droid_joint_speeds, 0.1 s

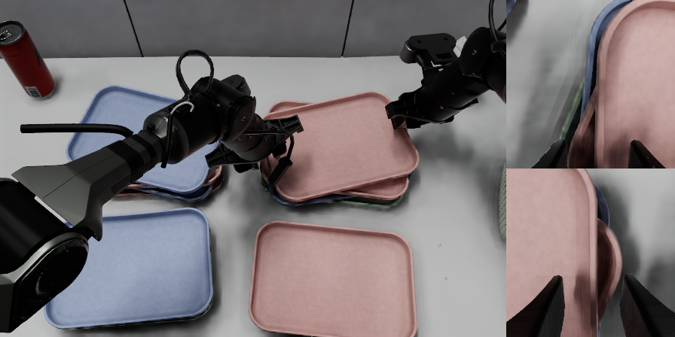R joints -1 122 -95 17 53 -23, 475 -255 79, 27 24 -93, 26 -95 -17, 31. L joints -33 128 -100 -2 47 -55, 413 -24 73, 25 -23 -94, 27 -92 29, 31. Camera 16 -11 724, 50 1 -87, -1 -100 -1

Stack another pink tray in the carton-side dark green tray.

[0.00, 0.03, 0.05, 0.02, -0.08, -0.04, 0.68, 0.00, 0.04, 0.03, 0.00, -0.07, 0.00, 0.68]
